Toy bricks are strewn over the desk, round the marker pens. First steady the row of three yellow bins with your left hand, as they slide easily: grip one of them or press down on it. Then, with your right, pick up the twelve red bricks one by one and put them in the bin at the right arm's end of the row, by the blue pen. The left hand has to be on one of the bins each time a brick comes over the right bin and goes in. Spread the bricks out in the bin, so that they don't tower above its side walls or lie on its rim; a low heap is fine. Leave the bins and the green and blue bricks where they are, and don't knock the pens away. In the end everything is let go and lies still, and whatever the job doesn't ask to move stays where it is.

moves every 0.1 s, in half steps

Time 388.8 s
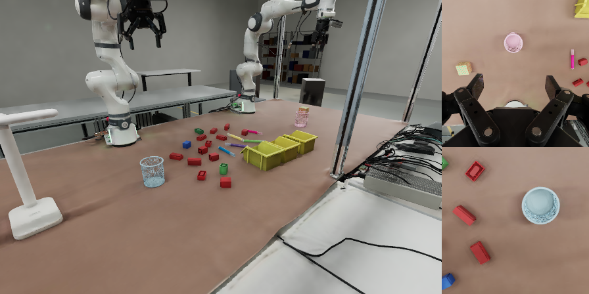C523 R439502463500599511421507439085e372457549 L651505634494600501424496435085e576458720

R511518496499488498500 L491520478499500498490
R525536494499474496500 L483540453497500499490
R545562490498456494500 L470568419495500497490
R560582485496444495500 L460590395
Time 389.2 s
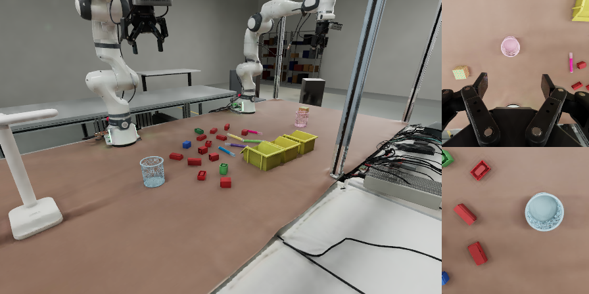C523 R442507462500599511429508429085e373457549 L649511628495600500423496436076e576459718

R568596484496434493500 L452604377495500497500
R572602483496428493500 L449612369493500498500
R572602481496426493500 L451612369492500496500
R570600482496426493500 L452610371492500496500
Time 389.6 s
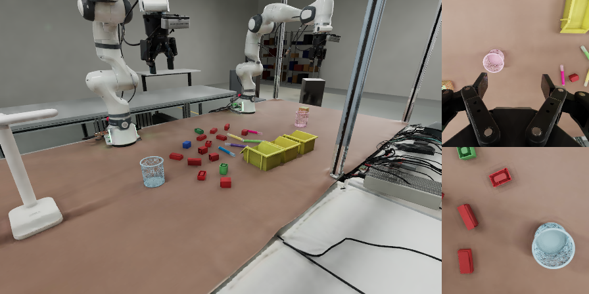C523 R453522460500600510459509409085e377459545 L641528608496600496423495437076e578461712

R569598480496426493500 L452608373492500496500
R569598480494426494500 L455606374494500496500
R571596479494426494500 L459606373494500494500
R571596479494424496500 L462606369496500493500
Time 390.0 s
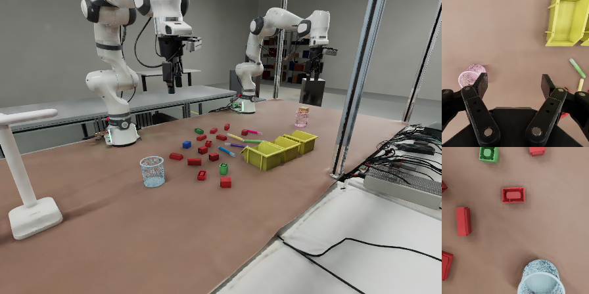C523 R464538457501600508495508400085e383461541 L632545589497600492422493438076e581465702

R570596477494424496500 L466606368495500491500
R570596475492424496500 L466604364495500491500
R569596473492424496500 L470606363493500492500
R569596471491424497500 L471610364493500492500
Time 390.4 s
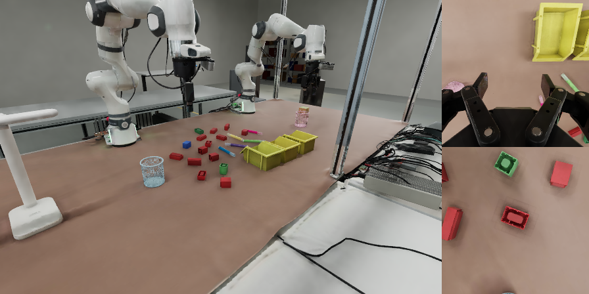C523 R474553456501600507533507406085e389465535 L624563571499599489422492438076e583473690

R570594471491424499500 L474618370493500492500
R574594470491424499500 L478624373493500492500
R578592468493424498500 L484628387493500492500
R579594466493424498500 L491630400493500492500
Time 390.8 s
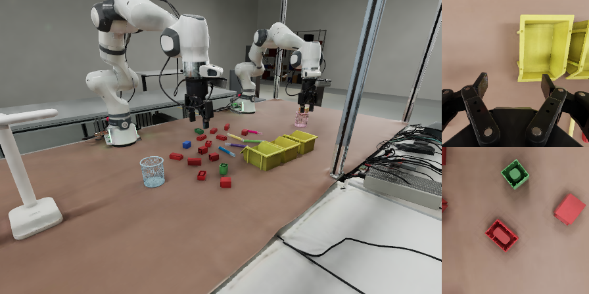C523 R483568454500600505565504424085e397471528 L618582555500599486421492439076e585485677

R581594463493424498500 L500622422496500493500
R581594463493424498500 L508614441496498493500
R581592463493426498500 L514596458498498492500
R581590463493426498500 L517580469498498492500
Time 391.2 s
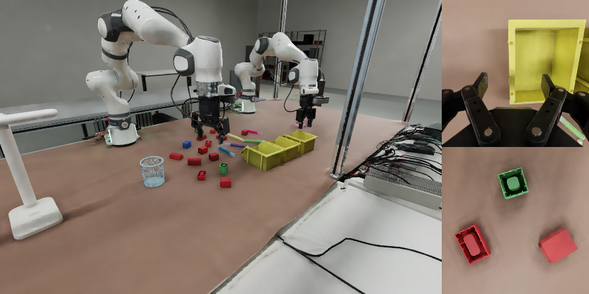C523 R494584451500600504589502454085e405480521 L617602549501599485421491440076e587497669

R575584465493432498500 L516558478498498492500
R571576466493438498500 L515544481498498494500
R563564469493446498500 L512522492500500494500
R556554471493452498500 L511508501500500494500
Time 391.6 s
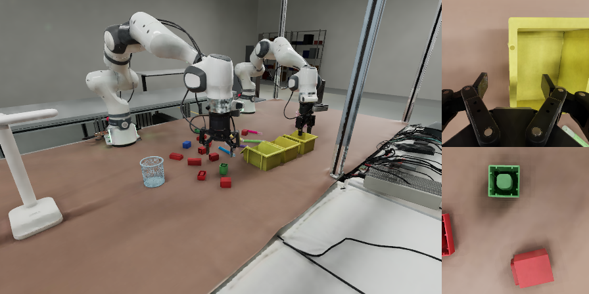C523 R502596449499600502598501482085e411490516 L617610548501599485421491439076e587502667

R543530476495468497500 L511496501500500494500
R529512480496480499500 L510492499499500492500
R518498484496490499500 L510492499500500494500
R510490486496492499500 L508494499500500494500
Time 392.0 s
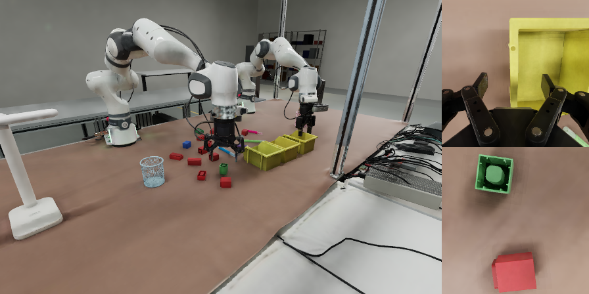C523 R506600447500600502600500491085e413495514 L618610548501599484421491439076e587502666

R507490489496494499500 L508494499500500494460
R506492492496494501500 L508494499500500494460
R504494494 L506494500498498494460
R503498495 L503494501499498496460
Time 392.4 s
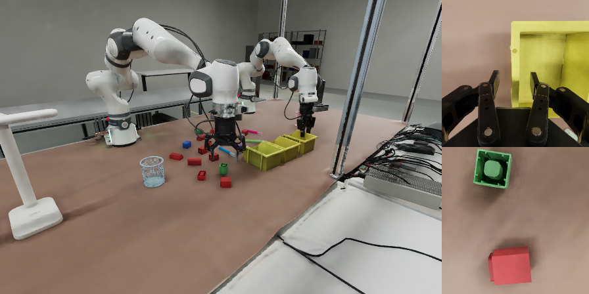C523 R506599446500600500600500494085e414495514 L619610547503599484421493439040e587502666

L501494502499500498460
L499496504502500499466
R498504501 L500496506500500500476
L500496506500500500490
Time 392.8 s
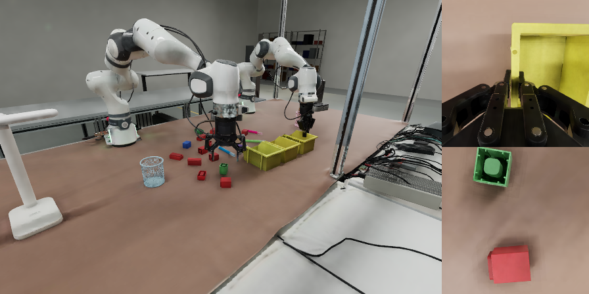C523 R507599446500600500600500494085e414495513 L619609547504599484421493439011e587502666

L500498506500500500490
L499496504500500500490
hold
hold
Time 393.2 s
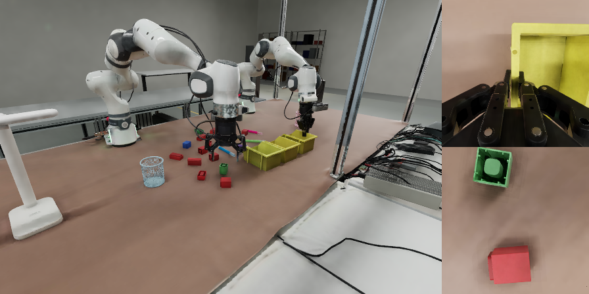C523 R507599446500600500600500494085e414496513 L619609548504599484421493439011e587501667

hold
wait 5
R506526498500496500500
R513554496500492500500
R515584495500490500500
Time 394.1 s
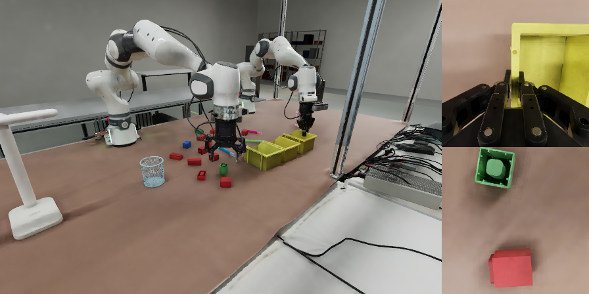C523 R506602446499600501600501496085e414497513 L619609548504599484421493439010e587500667

R520606491499490498500
R522604491499494496500
R520592489498496494500
R511564496496498495500
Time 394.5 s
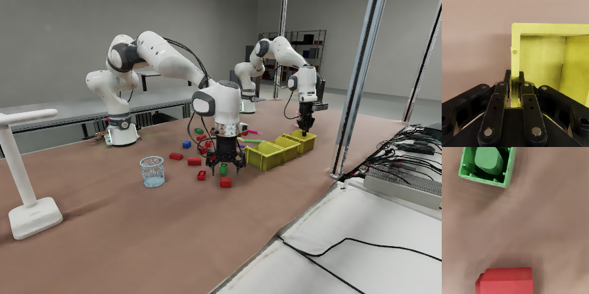C523 R507617446498600502600502499085e417504510 L619609548504599484421493439010e587500667

R504542501496498495500
R503518501
R501506502
hold
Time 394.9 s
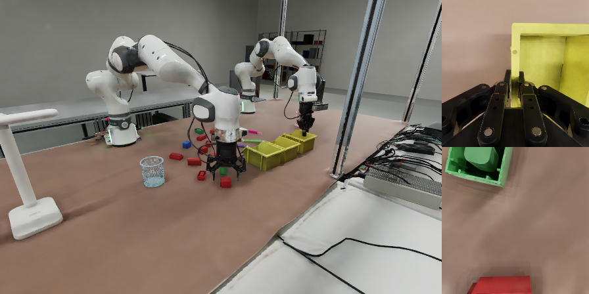C523 R507621447499600502600501499085e418506509 L619609548504599484421493439010e587500667

hold
R500500500497498497463
R500500500497498497463
R498498501497500499464
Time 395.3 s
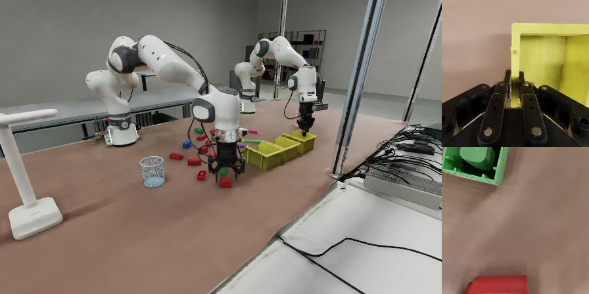C523 R508621446500600501600500500060e418506509 L619609548504599484421493439010e587500667

R494496502498500501481
R494494502498500501490
R494492500498500501494
R496494499498500501488
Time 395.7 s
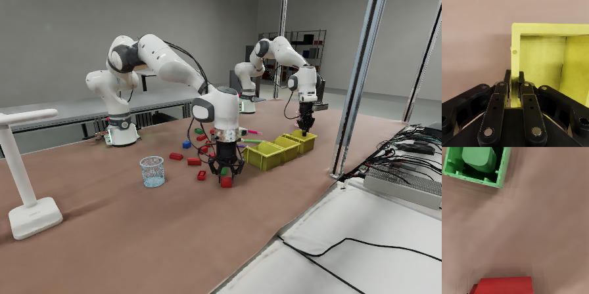C523 R508621447500600500600500500043e417505510 L619609548504599484421493439010e587500667

R496496499501502502493
R499500498500502500460
R502502499500502500460
R503482501500500500460
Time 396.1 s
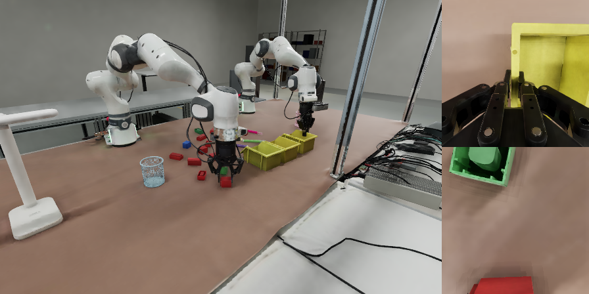C523 R507620446500600500600500500043e417504510 L619609548504599484421493439010e587500667

R503460501
R512424511497508499490
R518396522497516497490
R545388561493536492490
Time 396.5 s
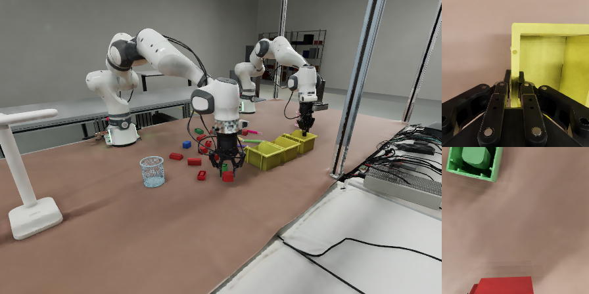C523 R510611446503600497600497497043e416500512 L619609548504599484421493439010e587500667

R571390595489552487490
R596412627486562483490
R610434639485566480490
R614456637484568476490
